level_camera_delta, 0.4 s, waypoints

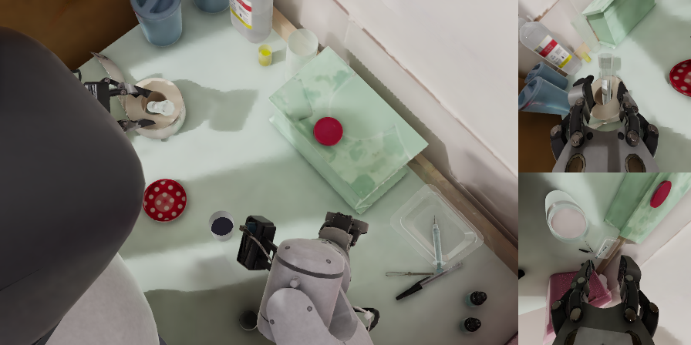R 120 902 187, 30 86 41, 22 -48 85, 49. L -194 1027 446, 95 27 18, 4 44 -89, 39. Camera 1105, 0 95 30, 100 0 0

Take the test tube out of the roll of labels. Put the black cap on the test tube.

R432545455461441497499 L502502501500501500499
